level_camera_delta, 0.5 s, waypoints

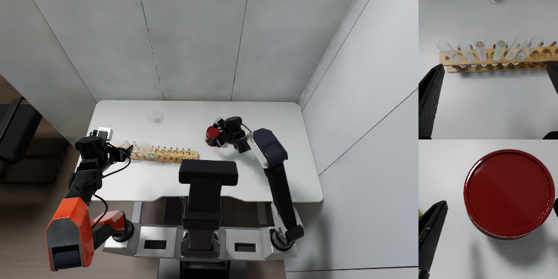R 47 968 603, -55 65 53, 70 1 72, 94. L -335 779 432, 8 59 81, 100 0 -10, 94. Camera 1041, 2 86 51, 100 -2 0

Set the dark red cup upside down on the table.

R547419458508504506501 L500501500500500500501
